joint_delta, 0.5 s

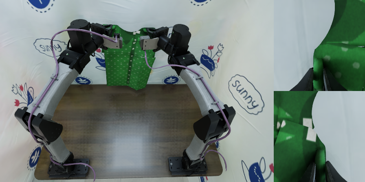R joints 18 102 108 -8 -18 -88, 503 -94 480, 81 58 -3, 5 -3 100, 11. L joints -24 104 117 -17 4 91, 498 80 497, 88 -46 -6, -5 4 -100, 11. Camera -97 -17 880, 55 -3 -83, -2 -100 3

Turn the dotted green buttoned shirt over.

R500500496497501497489 L501494478516501494489
